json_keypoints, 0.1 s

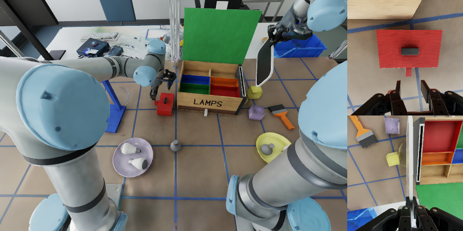R 646 -427 353, 35 1 -94, 15 99 6, 7. L 570 125 97, 2 16 -99, -99 14 0, 41. Camera 1 -5 750, 55 3 -83, 1 -100 -2
{"right": {"points": [604.2, -427.6, 465.2, 644.0, -440.1, 351.9, 648.1, -413.3, 353.6]}, "left": {"points": [567.0, 106.2, 215.4, 539.7, 129.1, 96.9, 599.6, 120.6, 96.9]}}

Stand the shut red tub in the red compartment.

{"right": {"points": [666.2, -369.8, 435.7, 673.3, -376.4, 315.7, 676.3, -356.5, 316.5]}, "left": {"points": [567.1, 106.1, 215.6, 540.1, 129.0, 97.0, 599.6, 120.6, 97.1]}}
